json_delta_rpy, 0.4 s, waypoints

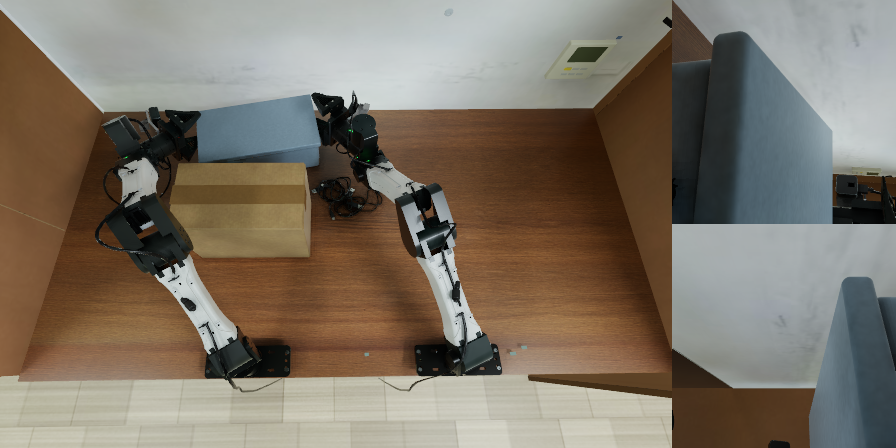R 639 87 160, 73 68 0, -1 2 -100, 94. L 592 414 148, 74 -63 -25, 8 -29 95, 94. Camera 6 44 902, 37 -1 -93, -1 -100 0

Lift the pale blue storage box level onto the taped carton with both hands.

{"right": {"position": {"x": -6.5, "y": 6.6, "z": 34.6}, "rotation": {"roll": 1.4, "pitch": -3.0, "yaw": 0.9}}, "left": {"position": {"x": -4.2, "y": -15.4, "z": 42.7}, "rotation": {"roll": 0.2, "pitch": -3.5, "yaw": -3.0}}}
